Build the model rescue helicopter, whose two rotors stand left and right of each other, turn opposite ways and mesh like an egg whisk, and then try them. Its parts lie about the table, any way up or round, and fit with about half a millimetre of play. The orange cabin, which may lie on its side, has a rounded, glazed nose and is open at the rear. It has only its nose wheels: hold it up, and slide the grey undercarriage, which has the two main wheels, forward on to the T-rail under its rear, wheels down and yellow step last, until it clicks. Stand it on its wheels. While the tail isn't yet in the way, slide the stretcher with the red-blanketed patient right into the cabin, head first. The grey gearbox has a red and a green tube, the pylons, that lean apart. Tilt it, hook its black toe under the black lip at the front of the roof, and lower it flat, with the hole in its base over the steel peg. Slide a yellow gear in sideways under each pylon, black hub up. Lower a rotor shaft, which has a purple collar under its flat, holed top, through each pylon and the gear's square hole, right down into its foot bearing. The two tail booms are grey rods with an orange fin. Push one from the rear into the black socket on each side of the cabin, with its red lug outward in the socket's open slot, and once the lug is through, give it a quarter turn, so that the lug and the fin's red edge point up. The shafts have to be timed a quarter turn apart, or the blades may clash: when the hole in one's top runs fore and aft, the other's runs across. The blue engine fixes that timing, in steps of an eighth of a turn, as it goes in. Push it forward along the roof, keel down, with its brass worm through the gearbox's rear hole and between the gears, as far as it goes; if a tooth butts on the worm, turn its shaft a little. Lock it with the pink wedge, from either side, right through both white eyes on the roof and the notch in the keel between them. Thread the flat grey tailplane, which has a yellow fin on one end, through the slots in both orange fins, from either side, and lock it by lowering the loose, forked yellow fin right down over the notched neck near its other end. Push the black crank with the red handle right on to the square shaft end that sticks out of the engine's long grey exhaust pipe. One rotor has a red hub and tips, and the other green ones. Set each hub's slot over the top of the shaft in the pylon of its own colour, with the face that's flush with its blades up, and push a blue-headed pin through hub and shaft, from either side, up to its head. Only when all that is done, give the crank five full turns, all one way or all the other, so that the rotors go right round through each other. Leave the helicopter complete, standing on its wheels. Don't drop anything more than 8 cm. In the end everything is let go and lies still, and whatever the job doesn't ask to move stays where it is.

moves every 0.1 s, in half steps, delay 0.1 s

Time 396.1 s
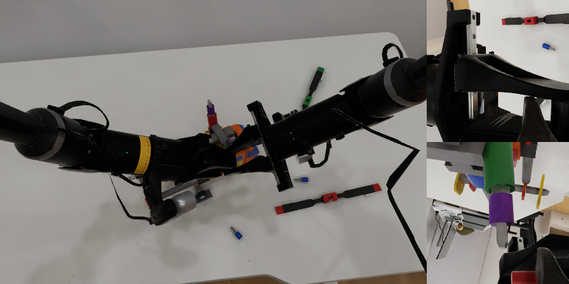C559 R503639320417554486528519406023 L507637314586549516450587505035

R496494496
R496494496 L500500502500500500473
R496496496 L500500502500500500473
R494494495 L496504502500498500486
R495494493 L500500498500500500493
R495494493 L500500498500500500493
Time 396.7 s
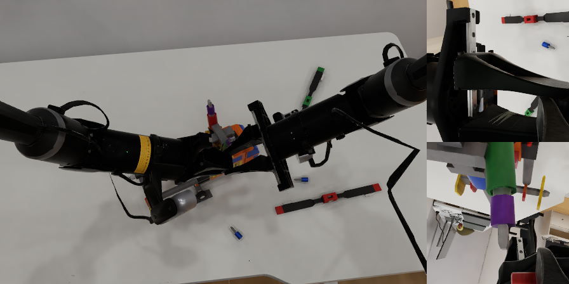C559 R503639321417554486528520406023 L507637315586549516450587504016

R495494493 L500498498500500500493
R495494493
R495496493
R497496494
R497496494
R497496494
R495496493
R496496496
R496496496
R497496494
R496496496
R496496496
R496496496
R496496496
R496496496500498502514
R496496496500498502511
R497496494500498502507
R497496492 L500498504
R497496492 L500498504
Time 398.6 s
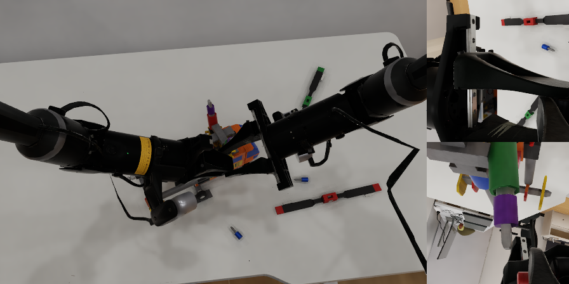C559 R503639321417554487528520406033 L507637314586549516450587504016

R497496492 L500498504
R513488493 L498498504
R527480495 L500498504
R530476497 L500498504
R538488506 L498498502
R545510515501504490500 L496496500
R547518515501504488500 L496496500
R550524523502508484500 L498496500
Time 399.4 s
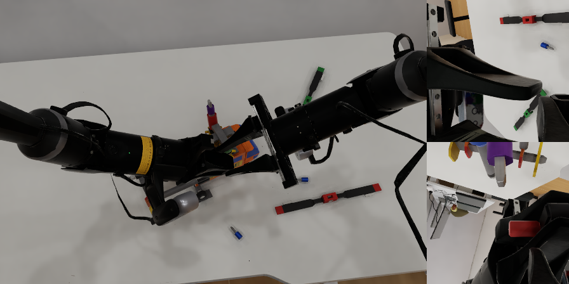C559 R502630317414547479533520408033 L507638315585549517449586504016

R551528529504512484500 L498496498
R547530531504512484500 L500496498
R541532528504512484500 L500496498
R537534528504512484500 L500496496
R537534528504512484500 L502496496
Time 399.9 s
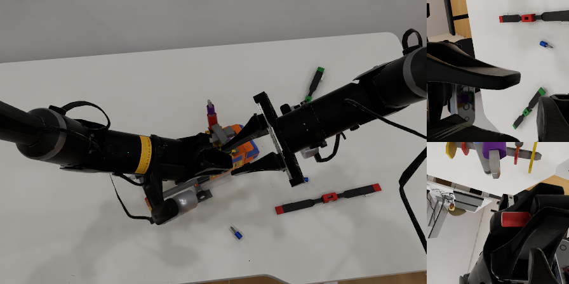C559 R504629317414547479533519408033 L507638315585549517449586504016

R537536528504510484500 L502496496
R537536528506510485500 L502496496
R532532525505510486500 L502498496
R522526518503508488500
R511518509503504492500
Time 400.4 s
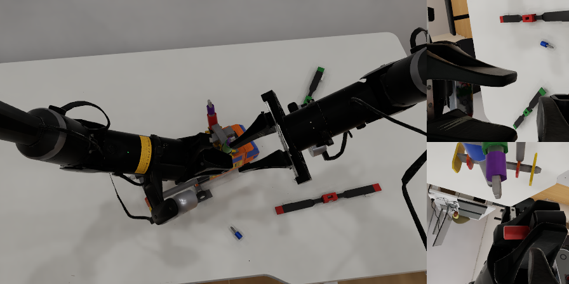C559 R508632320416552483530519407033 L507638315586549517450586504016

R506512505
R502506502
hold
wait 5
R502472498502500500500 L490500519500490502490
R502444496506500501500 L478502536500478504490
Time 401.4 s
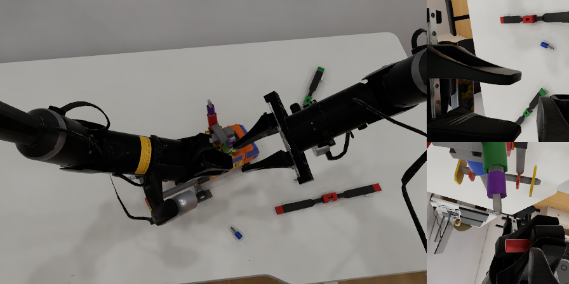C559 R509632320417553484531520407033 L507637315585549518450587503016

R508422483517494494500 L462508556497466508490
R513416469526486487500 L446516573497454512490
R520440466532482481500 L434522576495450514490
R521468468535480477500 L426524571494448515490
R523490476537478476500 L423524564490450515490
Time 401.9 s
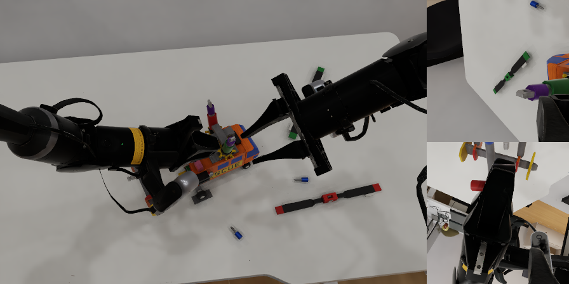C559 R513620316424564487543534416033 L499639328574554540446583486016

R524500482539478476500 L422524558490450515490
R523506490539478478500 L418524550487450513490
R523510494540476478500 L415524543487450513490
R522512500540474478500 L412526535483450512490
R522512502542474478500 L413526529483452512490
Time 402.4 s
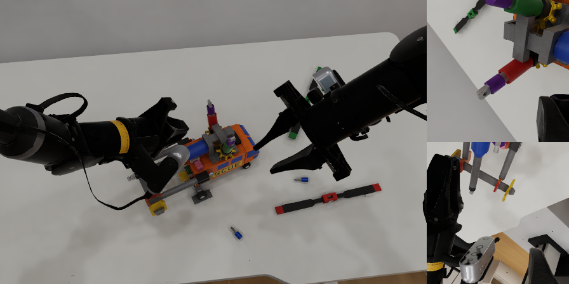C559 R518622314436577493560544433033 L487643337556562555448578464016

R521510506542474480500 L412528519481452512490
R521510510542474480500 L412528511479454510490
R519508514540472480500 L415530503477454510490
R518508516540472480500 L418530497475454507490
R516506518540470482500 L421530490473454505490
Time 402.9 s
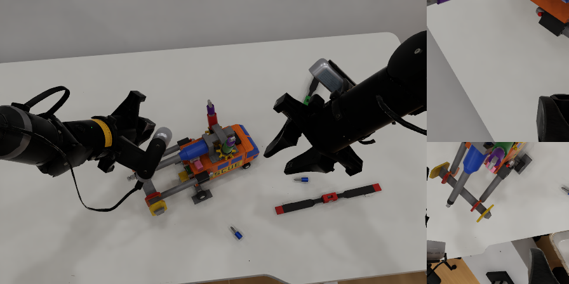C559 R522626314448586503577548459033 L472647340534572560459569440016

R516506522542470482500 L423528482471454505490
R512504523542470482500 L428528474472456503490
R509502525542470482500 L433528469470456501490
R507500527540468482496 L439528464468458499490
R507498527540468482500 L446526458468458497490
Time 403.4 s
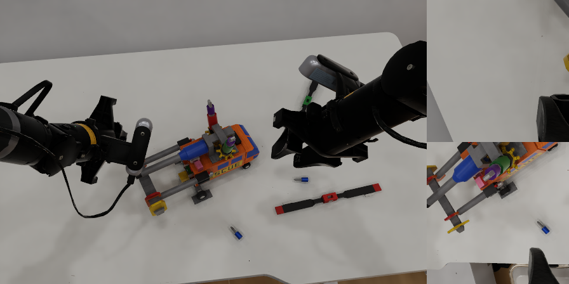C559 R526629318457589515589544489032 L460651337516583554480556420016

R505496529540468482500 L455524453466458494490
R501496528540468484500 L461524452469458493490
R498494522529476489500 L471518465476470496490
R496492520525478491500 L477514465477472494490
R496492518523480490500 L481512466477474494490
